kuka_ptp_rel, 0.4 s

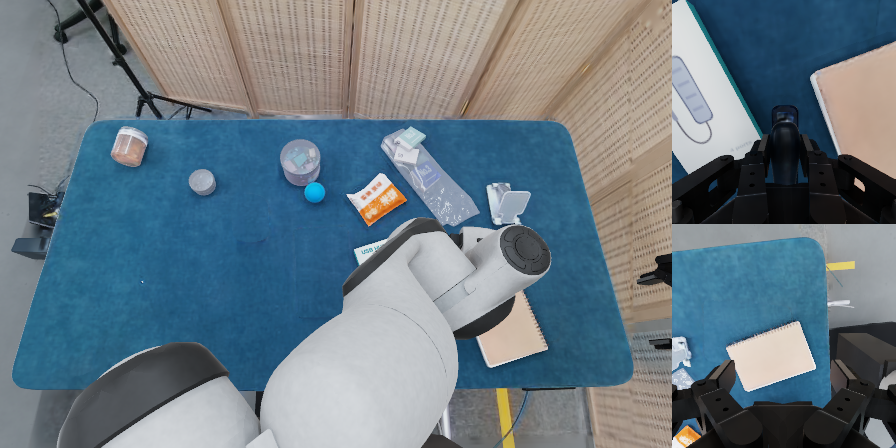R joints -10 -25 -19 -142 -9 116 22, 351 -458 299, -1 1 -100, -100 1 1, 85. L joints -47 26 -2 -115 1 141 -93, 391 -213 94, 0 -1 -100, -4 -100 1, 26. Camera 233 23 871, 36 2 -93, 8 -100 1

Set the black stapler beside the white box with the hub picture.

L: PTP_REL {A1 -1.12, A2 1.75, A3 0.56, A4 1.41, A5 0.00, A6 0.29, A7 -3.09}
L: GRIP(0.4)
